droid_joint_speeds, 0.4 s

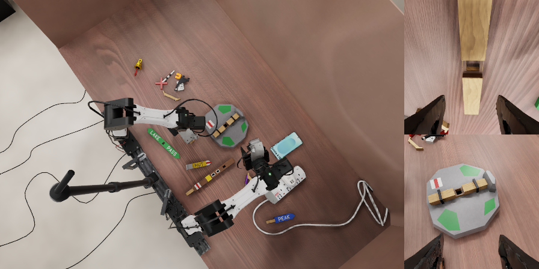R joints -2 112 89 -54 -50 -72, 414 -137 158, 18 76 -63, 97 -25 -4, 50. L joints -34 100 60 -60 -11 51, 233 141 48, -2 25 -97, -100 -10 0, 49. Camera 181 -132 1406, 8 12 -99, 81 -58 0

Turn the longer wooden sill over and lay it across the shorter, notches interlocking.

[0.00, 0.00, 0.00, 0.00, 0.00, 0.00, 0.49, 0.01, 0.05, -0.10, 0.16, -0.03, 0.00, 0.48]
